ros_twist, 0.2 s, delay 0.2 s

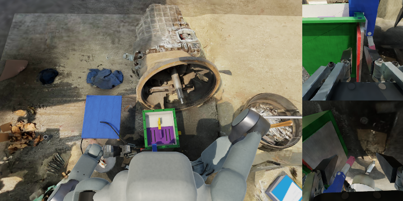R 197 -74 131, 24 43 -87, -97 10 -22, 72. L 273 75 130, 11 -95 -28, -99 -11 0, 23. Camera 7 17 1583, 38 1 -93, 2 -100 -1

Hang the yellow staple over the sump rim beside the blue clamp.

right_twist: {linear: {x: 0.007, y: -0.062, z: 0.000}, angular: {x: -0.09, y: 0.03, z: -0.06}}
right_gripper: {position: 0.073}
left_twist: {linear: {x: -0.008, y: 0.053, z: 0.014}, angular: {x: 0.00, y: 0.00, z: 0.00}}
left_gripper: {position: 0.024}
